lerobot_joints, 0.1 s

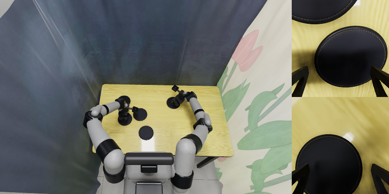R joints -43 29 -40 -55 18 28 -48, 582 -224 30, 27 43 -86, 76 -65 -9, 90. L joints -71 29 -97 -70 19 23 -51, 441 188 25, -10 1 -99, -99 7 11, 89. Camera -124 1 1249, 51 1 -86, 0 -100 -1
{"right_j1.pos": -43.5, "right_j2.pos": 29.0, "right_j3.pos": -40.4, "right_j4.pos": -54.6, "right_j5.pos": 17.6, "right_j6.pos": 28.0, "right_j7.pos": -48.5, "right_grip.pos": 100, "left_j1.pos": -71.1, "left_j2.pos": 29.2, "left_j3.pos": -96.8, "left_j4.pos": -70.4, "left_j5.pos": 18.7, "left_j6.pos": 23.1, "left_j7.pos": -51.0, "left_grip.pos": 99}

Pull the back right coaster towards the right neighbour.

{"right_j1.pos": -42.9, "right_j2.pos": 28.8, "right_j3.pos": -40.0, "right_j4.pos": -54.3, "right_j5.pos": 17.7, "right_j6.pos": 28.1, "right_j7.pos": -47.6, "right_grip.pos": 99, "left_j1.pos": -70.7, "left_j2.pos": 28.7, "left_j3.pos": -96.7, "left_j4.pos": -70.0, "left_j5.pos": 18.7, "left_j6.pos": 23.7, "left_j7.pos": -50.9, "left_grip.pos": 99}
